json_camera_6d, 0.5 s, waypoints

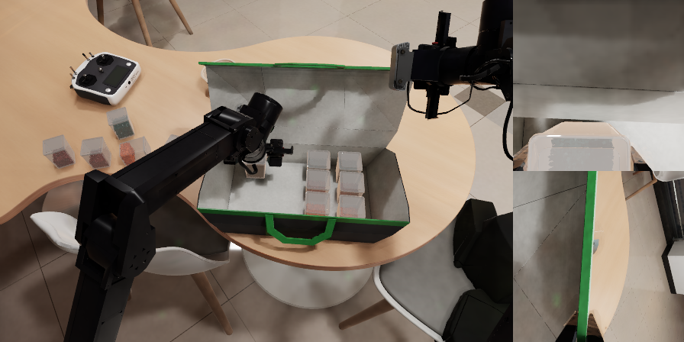R 279 -192 649, -41 -22 89, 3 -97 -23, 5. L -3 -34 812, 8 12 99, 99 5 -9, 58. Camera 704, -4 -57 -82
{"right": {"position": [0.279, -0.192, 0.649], "rotation": [-0.914, 0.068, -0.401, 0.028, -0.973, -0.228], "gripper": 0.005}, "left": {"position": [-0.003, -0.034, 0.812], "rotation": [0.059, -0.992, 0.115, 0.995, 0.049, -0.088], "gripper": 0.058}}

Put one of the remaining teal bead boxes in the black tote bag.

{"right": {"position": [0.279, -0.192, 0.649], "rotation": [-0.914, 0.067, -0.401, 0.028, -0.973, -0.228], "gripper": 0.000}, "left": {"position": [-0.014, -0.054, 0.751], "rotation": [0.051, -0.997, 0.056, 0.995, 0.046, -0.088], "gripper": 0.069}}
